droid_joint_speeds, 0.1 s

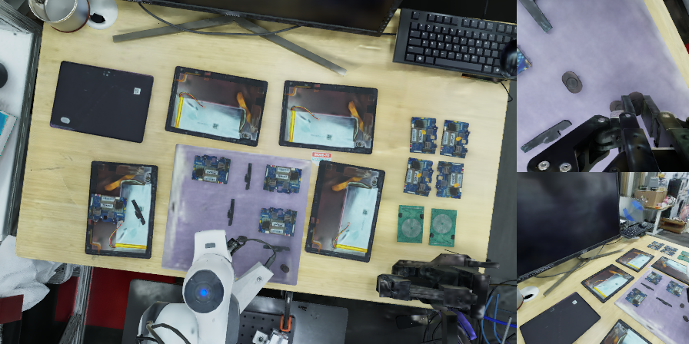R joints 11 -4 2 -172 5 167 -50, 292 59 42, -4 -1 -100, -84 54 3, 15. Camera 522 1 1103, -1 0 -100, 13 -99 0

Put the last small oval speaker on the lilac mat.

[-0.14, 0.27, -0.10, 0.02, -0.06, 0.25, 0.05, 1.00]
